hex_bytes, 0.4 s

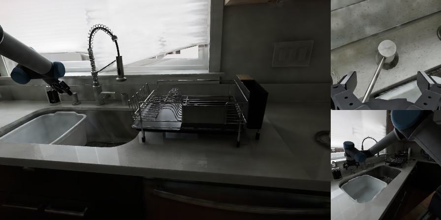R -607 312 1121, 26 87 42, 85 0 -53, 85. Camera 395, -2 37 93, 100 5 0

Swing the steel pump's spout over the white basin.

7FF802804800800800003
